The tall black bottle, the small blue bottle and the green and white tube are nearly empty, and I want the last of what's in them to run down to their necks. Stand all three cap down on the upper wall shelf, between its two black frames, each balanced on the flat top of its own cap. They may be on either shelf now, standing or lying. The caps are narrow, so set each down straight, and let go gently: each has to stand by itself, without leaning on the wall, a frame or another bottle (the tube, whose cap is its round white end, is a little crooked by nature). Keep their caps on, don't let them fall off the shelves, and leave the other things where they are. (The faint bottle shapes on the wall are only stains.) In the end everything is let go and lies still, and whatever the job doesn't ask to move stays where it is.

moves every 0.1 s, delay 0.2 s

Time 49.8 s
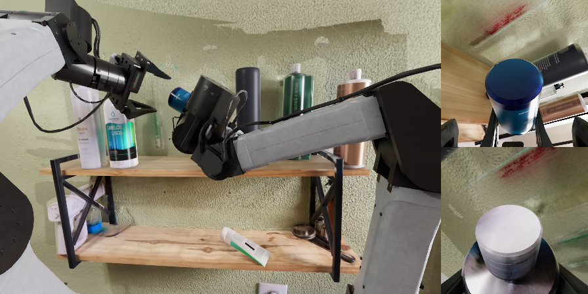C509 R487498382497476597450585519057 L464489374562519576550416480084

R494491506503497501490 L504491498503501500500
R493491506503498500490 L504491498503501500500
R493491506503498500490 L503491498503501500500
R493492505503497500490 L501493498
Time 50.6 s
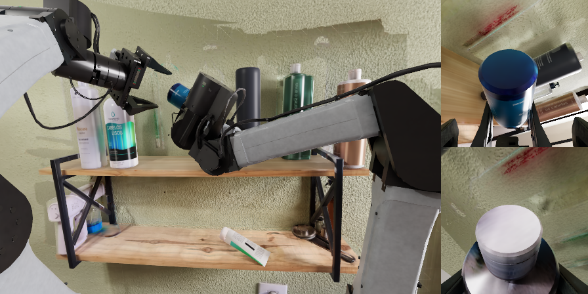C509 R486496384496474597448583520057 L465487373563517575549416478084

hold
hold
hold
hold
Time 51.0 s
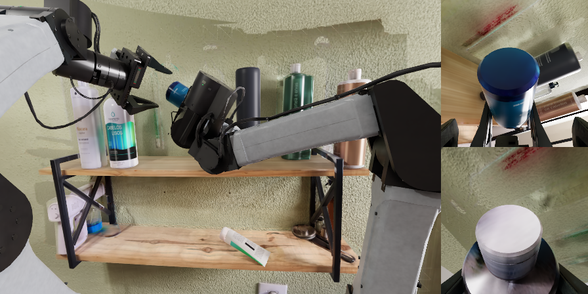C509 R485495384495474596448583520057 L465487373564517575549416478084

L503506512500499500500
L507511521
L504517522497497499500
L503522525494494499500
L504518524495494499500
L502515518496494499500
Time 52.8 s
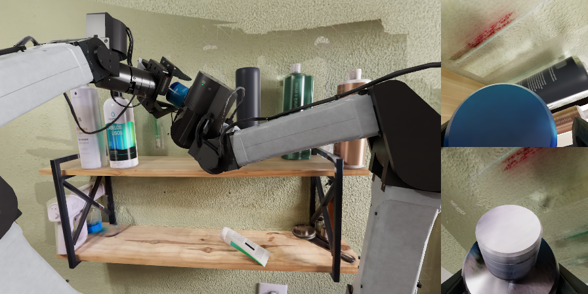C509 R485495384495474596448583520057 L474489387563513577548416475084

L497510505498497501500
L497510505498498500500
L498509504498498500500
L498505502
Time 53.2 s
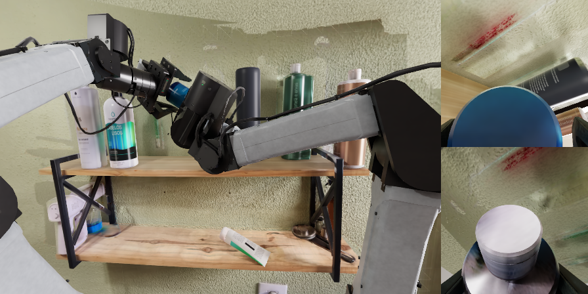C509 R485495384495474596448583520057 L474489388562514577549416476084

L499501500
hold
L500500499500500500460
L500499498500500500460
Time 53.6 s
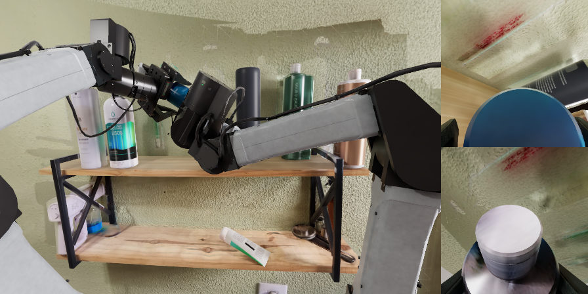C509 R485495384495474596448583520057 L473491389561515578549416478084

L500500498500500500478
R502498500 L500501498499500500485
R502498500 L500501498499500500485
R502498499 L500501498499500500485
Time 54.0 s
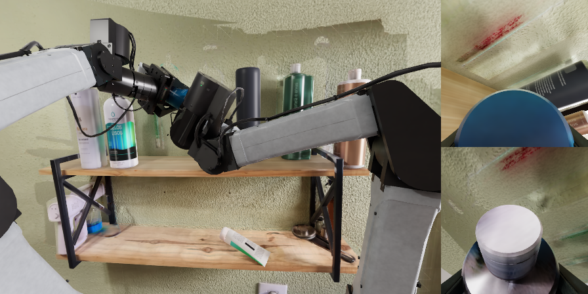C509 R485496384495474597449584519057 L474491389561514578549416477057

R502498499
R502499500
R502499500
R502499500
R502499500
R502499500
R502499500
R502499500
R502499500500501500524
R502500500500501500524
R501500500500501500516
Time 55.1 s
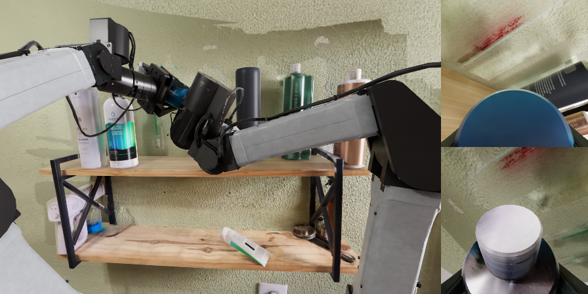C509 R485496384495474596448583520060 L473491388560515579549416478057

R499503500 L500493503504500500490
R499503500 L500493503503500500490
R499503500 L500494502503500500490
R499505495 L500495502
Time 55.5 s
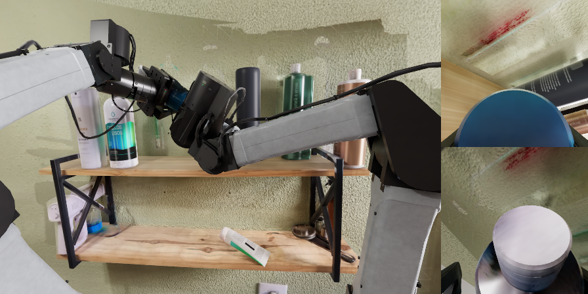C509 R486495384496473596446582520080 L473493388560517578549415481057

R499507490 L500496502
R499511476 L500498502
R498517464498499497500
R508520462495500488500 L497501502
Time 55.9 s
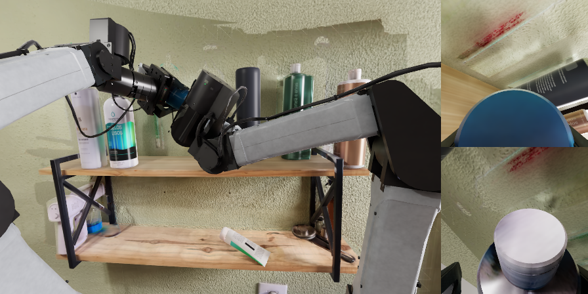C509 R487494383498472596445581522080 L474491388561515578549415478057

R522521468493503479500 L498500502
R520519481494504481500
R520519490494504479500 L500498500501500502490
R519523496493504474500 L501498501502501504490
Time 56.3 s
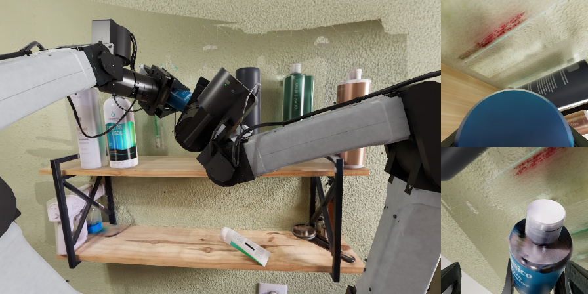C509 R493494372497474597449583521080 L474492389560516578549415479057

R527521499493505473500 L504499505503500509490
R533515502494505475500 L506498507505500513490
R535515506494506476500 L508497510507500518490
R533517508494506476500 L509497512508500521490
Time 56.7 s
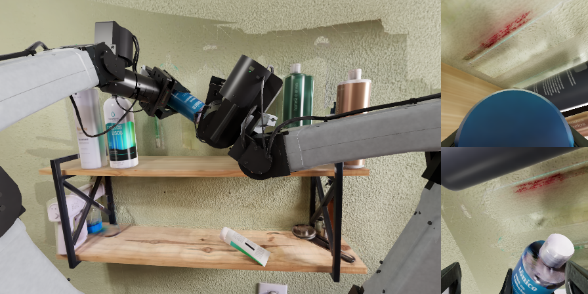C509 R502496371497481598472594517080 L474493391559519578553418480057

R531517509494505476500 L509497513509499524490
R529516509493504476500 L508498514509499525490
R529513509493503476500 L506497514509498525490
R530508509493502478500 L505497515510498525490
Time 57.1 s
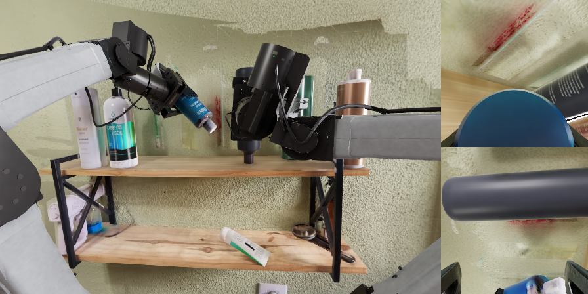C509 R517496373503489599498599511080 L478495395555528579569431477057

R532502508493502480500 L505498515509498525490
R533500507493501481500 L505499515509498526490
R517501506495499487500 L502497510507499518490
R515503506494499486500 L502498510507499518490
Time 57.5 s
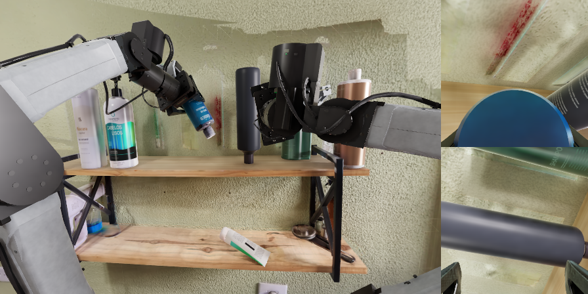C509 R531499376509497600525597501080 L481496400547536580583452473057

R521505506491500482500 L503498510507499520490
R528507508488502478500 L508502514507499523490
R528503507488502480500 L507507516507499524490
R514503506492499486500 L503506512505499518490
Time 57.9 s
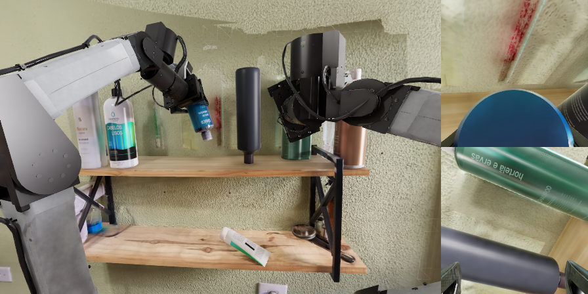C509 R542498377514502599540591492080 L482497404539540583591470471057

R508505506492498488500 L501509510504499514490
R507508506491498488500 L501509508504499511490
R509506505492499489500 L503512508504499510490
R506506506493499490500 L504519508501500509490
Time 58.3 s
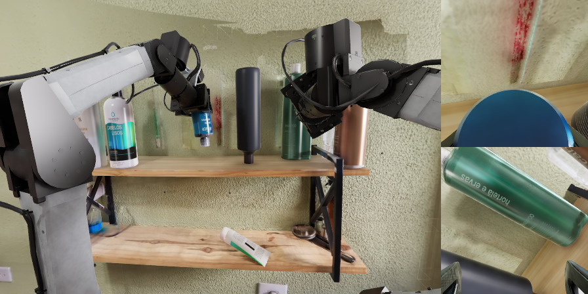C509 R551497377519508598552584483080 L484501409531544584595488471057

R503508507493498491500 L503518506500500508490
R499508507494498493500 L503511504501500505490
R498509507494498494500 L503510502501500504490
R499510507494499495500 L503512501
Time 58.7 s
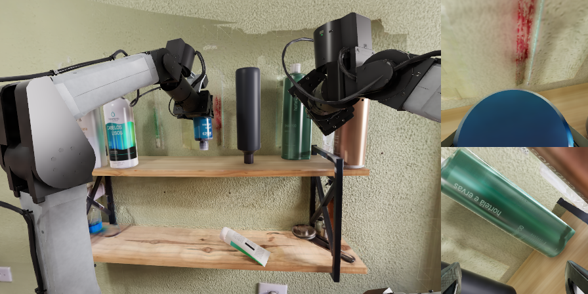C509 R555496377521510597558578479080 L485505412528544585596496471057

R500510507494500495500 L502512501
R500509508494500495500 L502510499
R501509508493500495500 L501507498
R500509508494500496500 L500504497
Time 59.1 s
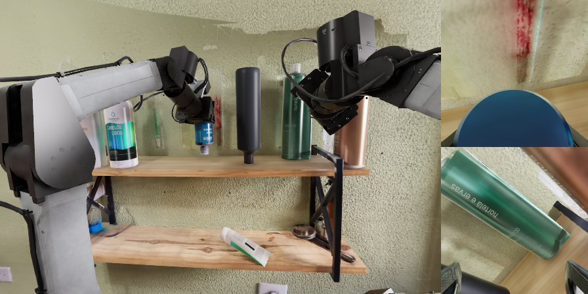C509 R557496377522511597561576477080 L485509414526545585596498471057

R497509508495499497500 L500499495
R495510507496499497500 L499495494
R495510507496499498500 L499495494
R496510507496499498500 L499495494
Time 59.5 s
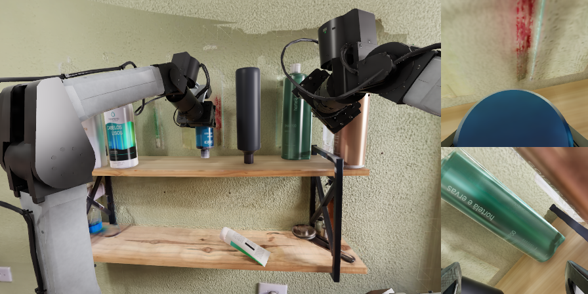C509 R558496377523513596563574475080 L486511415526546585596498471057

R495510507496499498500 L499495494
R496509507496499499500 L499495494
R497508505497500499500 L499495495
R498504502 L500496497
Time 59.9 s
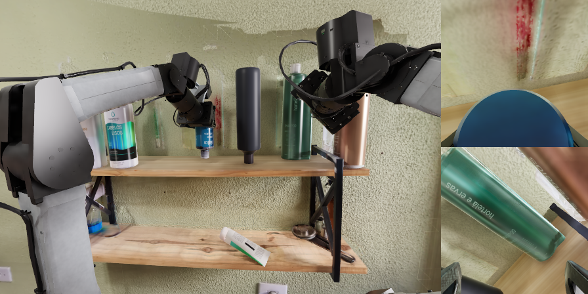C509 R557497378523514596564572474080 L486511414526546585596499471057

hold
hold
hold
hold
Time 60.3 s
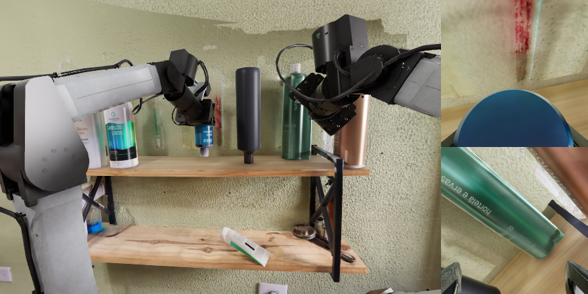C509 R557498379523516596564572473080 L485510413526544586596499471057

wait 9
L501504501
L501507502
L501510503
L500511502498500500490
L499510501
L499509501
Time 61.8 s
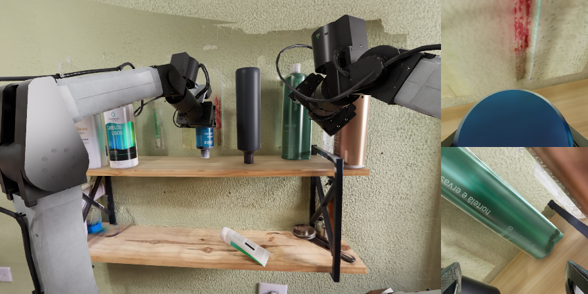C509 R557498379523516596564572473080 L486512414526545585596499471057

L499510501
L499507499
L498504498
L497505497
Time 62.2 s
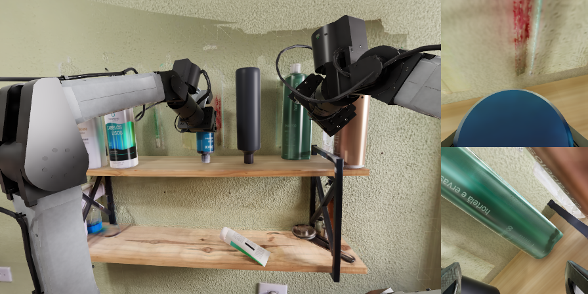C509 R557499379523516596564572473080 L486515415526546585596499471057

L497507497
L497508497
L498510498
L498512498
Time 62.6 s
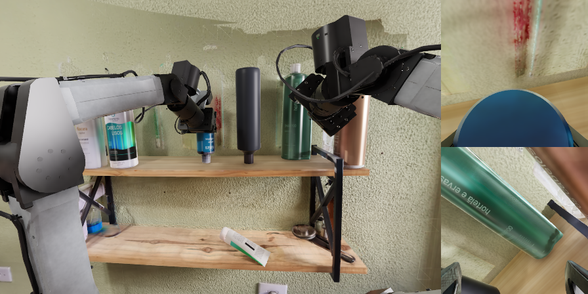C509 R557499379523516596564572473080 L486515415527544586596499471057

L498512498
L498512499497500501490
L498512499496500501490
L498512499496500501490
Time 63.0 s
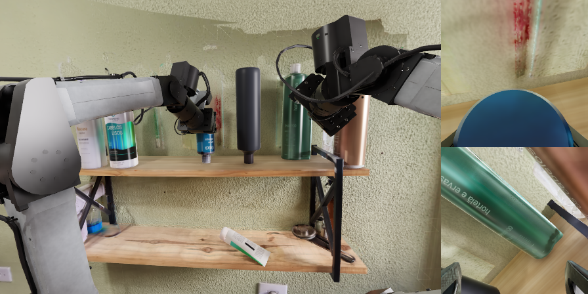C509 R557499379523516596564572473080 L486515414527543586596499471057

L498512499496500501490
L498512499496500501490
L499512499497500501490
L500511499497500501490
L500500500500500500490
L500500500
hold
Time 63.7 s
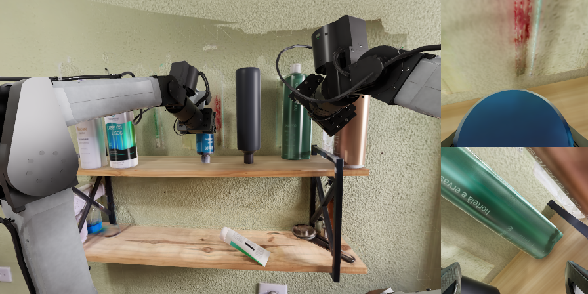C509 R557499379523516596564572473080 L486515414527543586596499471057

hold
L500500500500500500528
L500500500500500500528
L500499500500500500518
L500496500
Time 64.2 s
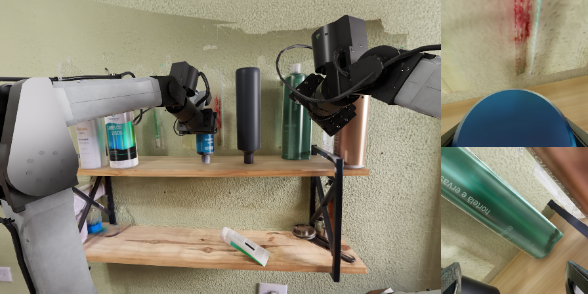C509 R557499379523516596564572473080 L486516414527543586596499471074

L500496500
L500496500
L500496500
L500496500
L500496500
L500496500
L501496500
L500496500
L500496501
L500496501
L500496500
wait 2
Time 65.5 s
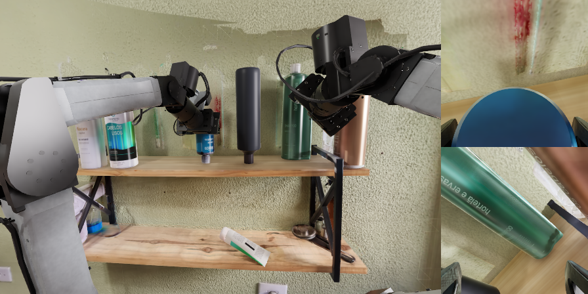C509 R557499379523516596564572473080 L486516414527543586596499471084

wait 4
L500500498
L499499495
L496495487
L493490480
L490482469
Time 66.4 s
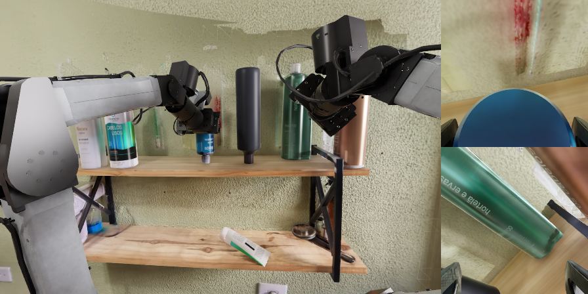C509 R557499379523516596564572473080 L486516413527544586596499471084

L488477461
L491481470503499498500
L493489469502500502500
L494500466499501506500
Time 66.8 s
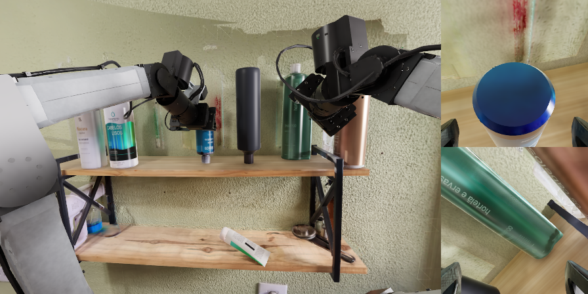C509 R557499379523516596564572473080 L483511404527544586595499470084

L495504468499501508500
L497512470500503513500
L500526471498505519500
L503540474497506524500
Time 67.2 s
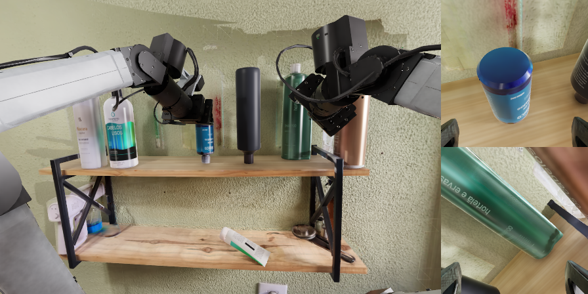C509 R557499379523516596564572473080 L482507393529544585594502467084

L504543478497507526500
L504544480498507527500
L503543482498507527500
L503543484499507527500
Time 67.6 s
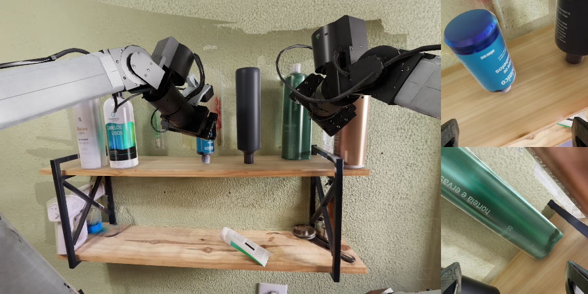C509 R557499379523516596564572473080 L485516383527552581588520458084

L502544485499507527500
L502545487499507527500
L502545488499507527500
L503544489500508527500
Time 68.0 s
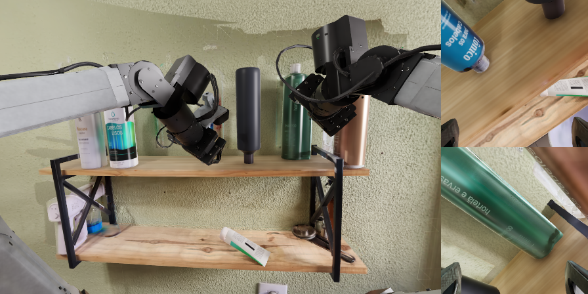C509 R557499379523516596564572473080 L488528378522559577576540448084

L503546490500508527500
L504547493499508528500
L505547496499508528500
L507548500499508528500
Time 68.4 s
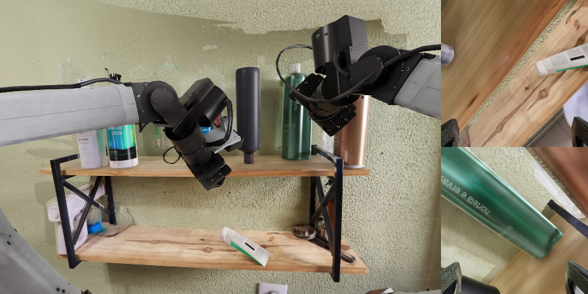C509 R557499379523516596564572473080 L491539373515565575558555440084

L506548502500509528500
L507546505500509527500
L506546506500509528500
L507546508499510527500
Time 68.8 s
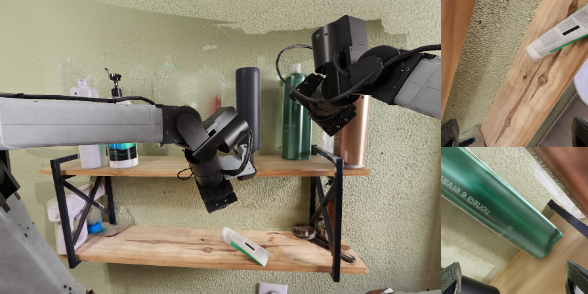C509 R557499379523516596564572473080 L495552373506569572536566434084

L506546509499510528500
L505545511499511528500
L506545512498511528500
L504545514498511529500
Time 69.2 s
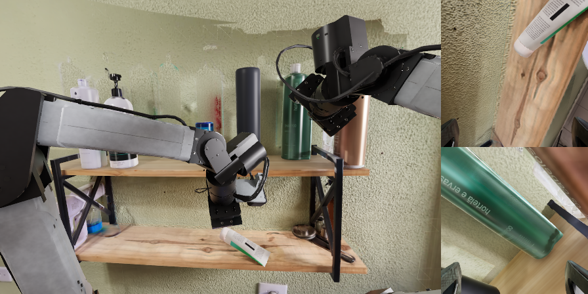C509 R557499379523516596564572473080 L499564376497570571513571430084

L504545515498511528500
L503542519498511528500
L503539521497512528500
L503536526497512527500
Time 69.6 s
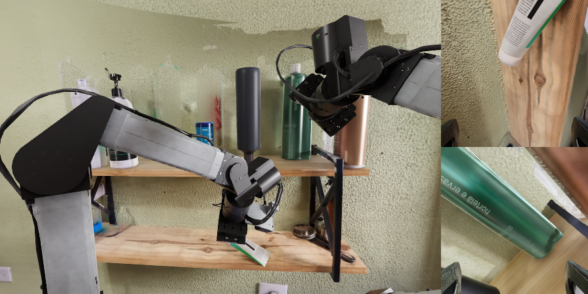C509 R557499379523516596564572473080 L504577381488571569486568428084

L504528529498511523500
L501519522499508518500
L500515520498507516500
L500512519498506514500
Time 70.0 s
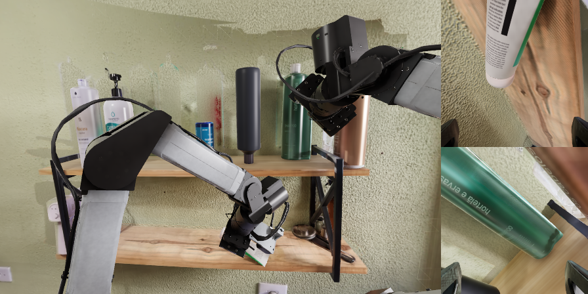C509 R557499379523516596564572473080 L506589388479570568462558428084

L500513520499505512500
L498513517499505511500
L498512514499504510500
L497508510499502508500
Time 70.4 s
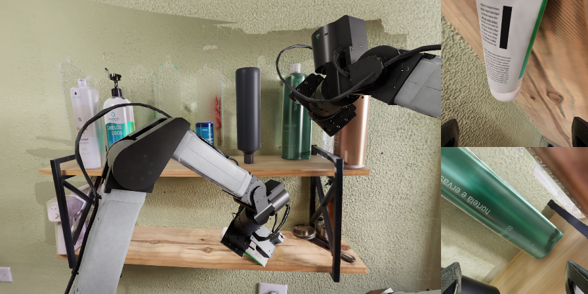C509 R557499379523516596564572473080 L508593393476570567451551429084

L497507509500502506500
L496507509500501506500
L495509511499501506500
L496510511499501506500
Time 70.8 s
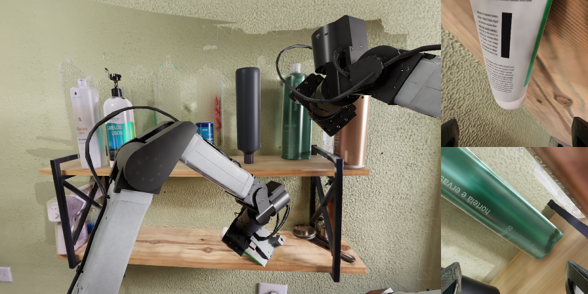C509 R557499379523516596564572473080 L509594396475570567445547431084

L496509510499501506500
L497508507500501505500
L496506505500500504500
L495506504500499503500
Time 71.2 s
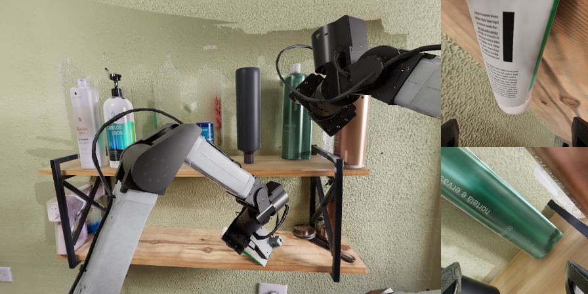C509 R557499379523516596564572473080 L509595398473570567442544431084

L496505504
L495506503
L495506502
L495506502
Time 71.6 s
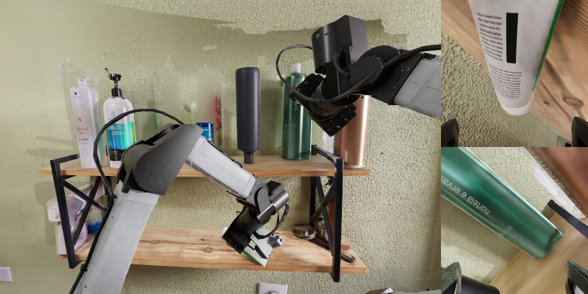C509 R557499379523516596564572473080 L509595399473570567442543431084

L496503501
L497501501
hold
hold
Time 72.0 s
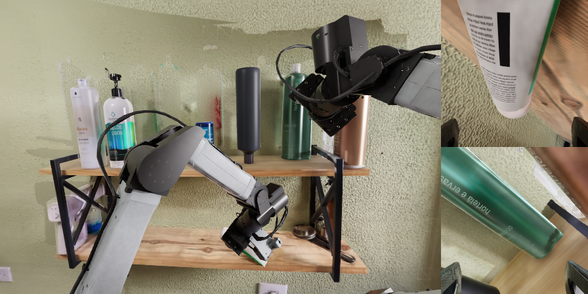C509 R557499379523516596564572473080 L508597399471569566441542431084

hold
hold
L500511507497503497479
L501519514494504494479
L498522509492504496489
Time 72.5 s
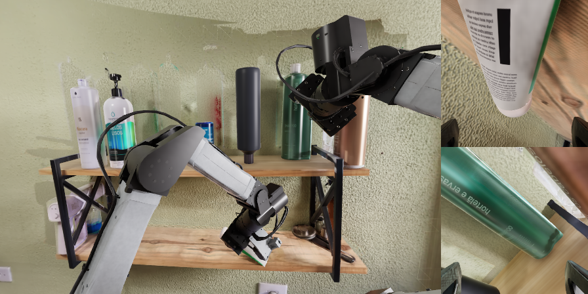C509 R557499379523516596564572473080 L508596400472569567442543431078

L496527504489506497500
L499525502489507495500
L499521500490506496500
L499521499490506496500
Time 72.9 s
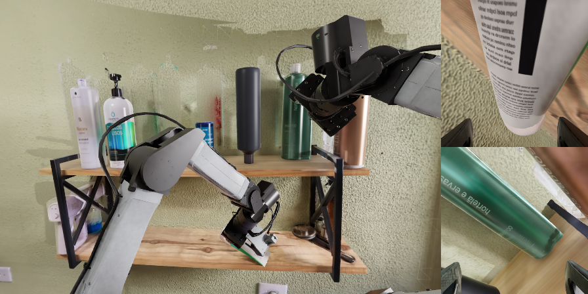C509 R557499379523516596564572473080 L507600406477572566443545431063

L502520498491506496500
L502519498492506496500
L501519498492505496500
L502518497493505496500
